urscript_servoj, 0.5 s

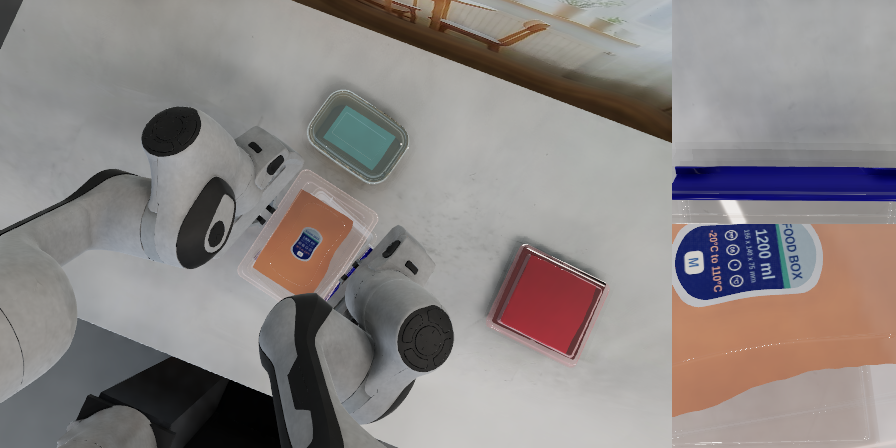R joints -19 11 42 -147 37 167 -41, 444 -36 134, 12 33 -94, 95 -32 1, 17. L joints 26 14 -33 -137 -18 143 -18, 477 132 136, -11 -30 -95, 95 -31 -1, 14. Camera 438 -14 973, 8 4 -100, 40 -92 0
servoj([-0.3357, 0.1858, 0.7379, -2.5695, 0.6482, 2.9073, -0.7074]) # right
rq_move(199) # right
servoj([0.4569, 0.2420, -0.5691, -2.3905, -0.3112, 2.4900, -0.3181]) # left
rq_move(209) # left

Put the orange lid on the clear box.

servoj([-0.3407, 0.1506, 0.7583, -2.6118, 0.6745, 2.8998, -0.7210]) # right
servoj([0.4268, 0.2494, -0.6007, -2.4065, -0.3484, 2.5275, -0.3521]) # left
rq_move(207) # left
